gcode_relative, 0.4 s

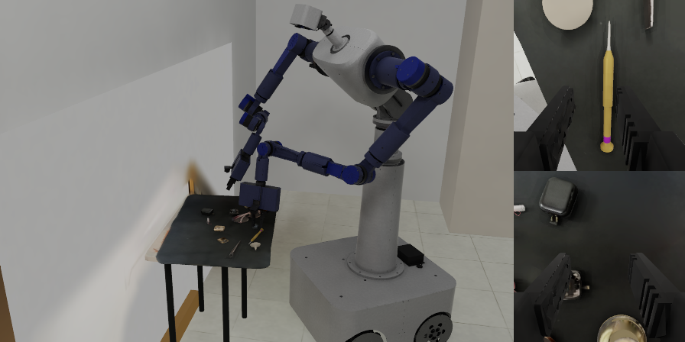R 437 -225 110, 44 -16 -88, -33 -94 0, 33. L 423 80 66, 14 14 -98, 72 -70 0, 23. Camera 1007 1675 898, -32 -88 -34, -94 34 0

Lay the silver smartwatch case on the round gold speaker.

T1 G91 G1 X0.0 Y0.0 Z0.0 A0.0 B0.0 C0.0 S32.8
T2 G91 G1 X0.8 Y1.7 Z1.1 A-0.5 B-0.1 C-0.1 S24.4
